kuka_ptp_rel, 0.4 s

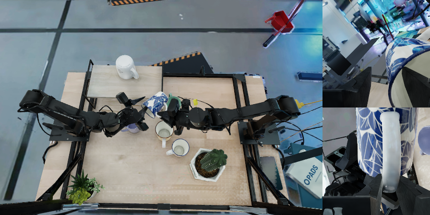R joints 8 89 66 4 24 108, 2 25 286, 29 91 -30, -25 -23 -94, 14. L joints -14 73 45 20 -59 29, 60 90 294, 70 -71 -8, -60 -53 -59, 34. Camera -288 16 1037, 40 0 -92, 2 -100 0

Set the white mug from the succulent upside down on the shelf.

R: PTP_REL {A1 -3.20, A2 0.03, A3 0.16, A4 -0.15, A5 -3.01, A6 -6.32}
R: GRIP(0.5)
L: PTP_REL {A1 -9.12, A2 -4.83, A3 -0.75, A4 -9.19, A5 -8.73, A6 -5.77}
L: GRIP(33.6)
